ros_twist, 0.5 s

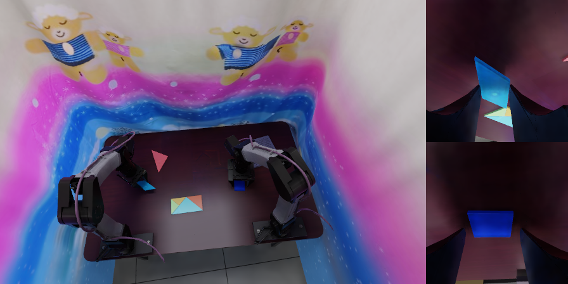R 213 -182 19, -1 -1 -100, -13 -99 1, 65. L 246 256 50, 2 -1 -100, 77 -64 2, 33. Camera -162 -41 1000, 53 -3 -85, -10 -100 -2

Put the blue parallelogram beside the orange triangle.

right_twist: {linear: {x: 0.000, y: 0.000, z: 0.000}, angular: {x: 0.00, y: 0.00, z: 0.00}}
right_gripper: {position: 0.066}
left_twist: {linear: {x: 0.006, y: -0.132, z: 0.016}, angular: {x: 0.00, y: 0.04, z: -0.03}}
left_gripper: {position: 0.028}
